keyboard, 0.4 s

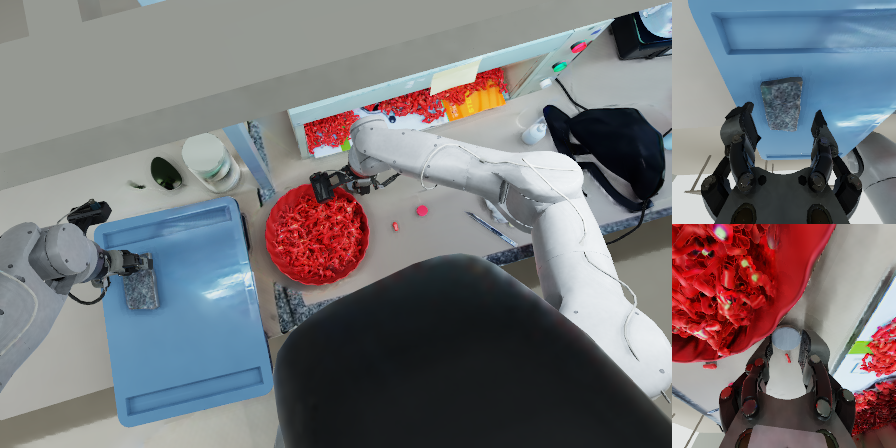R 48 1026 295, -11 99 -3, -31 0 95, 37. L -422 859 65, 3 100 -1, 97 -3 23, 74. Camera 1040, 0 98 18, 100 0 0

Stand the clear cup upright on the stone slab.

R> d3 r28 k1 j5 x37 L> d73 r14 w3 q4 l12 x16
